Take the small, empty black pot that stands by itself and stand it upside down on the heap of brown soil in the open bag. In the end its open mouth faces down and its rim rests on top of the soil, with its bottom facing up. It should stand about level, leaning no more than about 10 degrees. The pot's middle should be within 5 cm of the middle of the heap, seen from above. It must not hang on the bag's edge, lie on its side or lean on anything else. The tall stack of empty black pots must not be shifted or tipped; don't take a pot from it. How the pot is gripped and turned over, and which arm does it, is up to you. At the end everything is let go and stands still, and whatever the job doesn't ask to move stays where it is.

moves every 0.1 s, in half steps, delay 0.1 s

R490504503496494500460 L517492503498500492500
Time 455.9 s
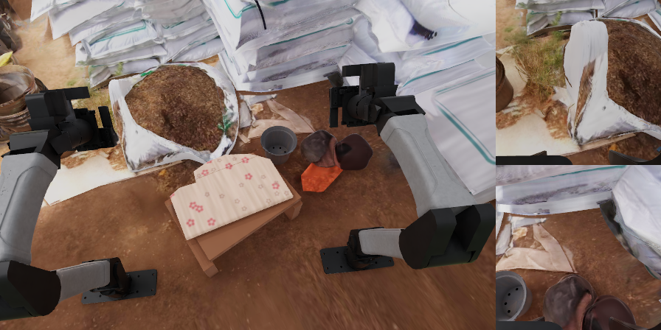C559 R563658377491570571599502511074 L397654362493566575600501509073

R479510504493488499460 L532484506497500486500
R468518507486478498467 L556474509495500473500
R454532506479470498489 L579476509488500463500
R460538500477472498508 L569496503485500467500
R456542493474470498500 L573502498481500463500
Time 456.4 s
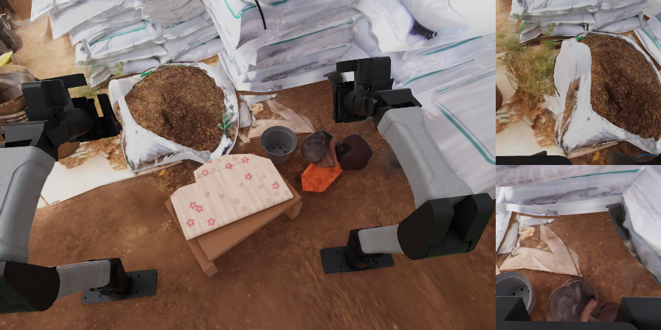C559 R559658381486571569598502519028 L403646365499563578599491509073

R455540491474468498500 L576502495477500460500
R452538493474468498500 L580496498477500460500
R450542494471466497500 L588488500481500458500
R449546492470464498500 L589488497480500456500
R453544491471466497500 L583492496478500457500
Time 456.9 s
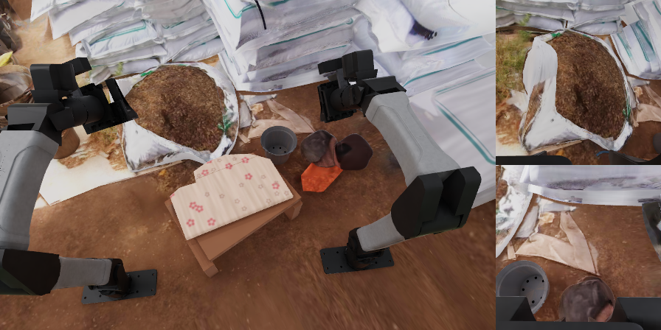C559 R551662383475578557593503535026 L417640368513565575595470509073

R444554492469462496500 L558504495480500470500
R440560492467460497500 L533516490481500480500
R449554492471466497500 L518524486483500489500
R461556490476474497500 L512524489485500492500
R471552488481482498500 L509522491487500496500
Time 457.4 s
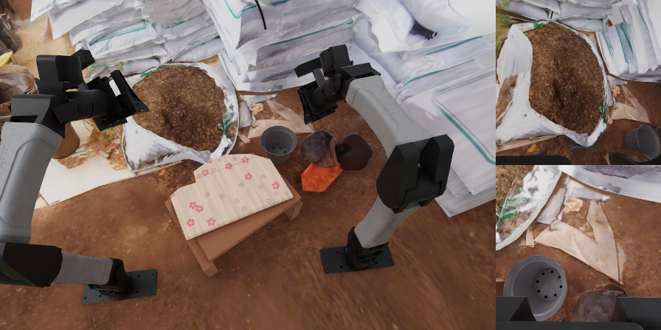C559 R541669386467585541584508553026 L424637368522565573590458511073

R475548495484486499500 L507522492487500496500
R477546498487488500500 L508520494489502497500
R478542500488490499500 L506512495493502499500
R479534502491490500500 L503504496
R479530504494492501500
